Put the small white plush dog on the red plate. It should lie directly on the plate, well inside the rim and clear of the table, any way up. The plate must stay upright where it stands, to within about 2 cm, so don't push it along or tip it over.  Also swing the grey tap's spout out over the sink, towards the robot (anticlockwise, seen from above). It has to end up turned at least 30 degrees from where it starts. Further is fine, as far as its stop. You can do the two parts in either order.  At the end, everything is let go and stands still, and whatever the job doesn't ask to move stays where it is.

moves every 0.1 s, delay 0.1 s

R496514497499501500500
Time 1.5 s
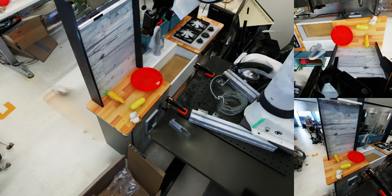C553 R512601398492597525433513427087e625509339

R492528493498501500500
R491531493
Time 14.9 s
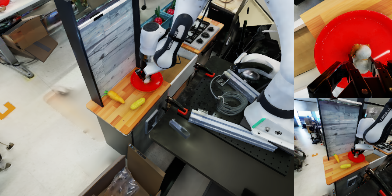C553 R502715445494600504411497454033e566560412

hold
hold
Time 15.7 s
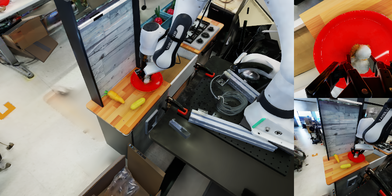C553 R502715444494600504412496453045e566560412

R500500500500500500526
R500500500500500500516
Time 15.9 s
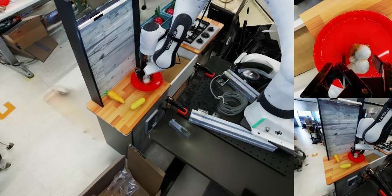C553 R502715444494600504412496453064e566560412

R500500500500500500507
hold
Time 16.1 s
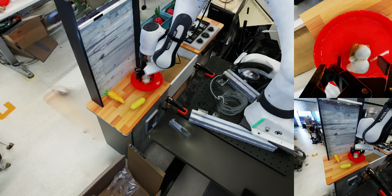C553 R502715444494600504412496453076e566560412

hold
hold
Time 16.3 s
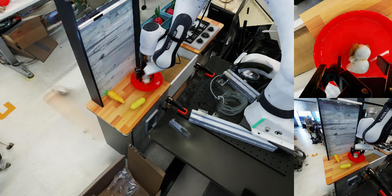C553 R502715444494600504412496453075e566559412

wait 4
R501484499
R502468499
R505445499500500499510
R510426497499500499510
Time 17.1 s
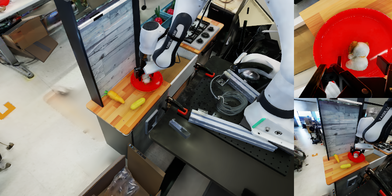C553 R501712445493600505412496453076e566558411

R524417502499503498509
R528435500499502497500
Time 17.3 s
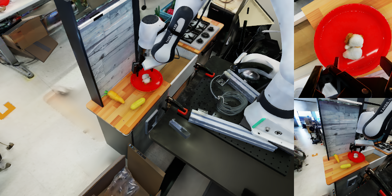C553 R499704447491599505411495454086e569552410

R537438503499504497500
R544442508499506498500
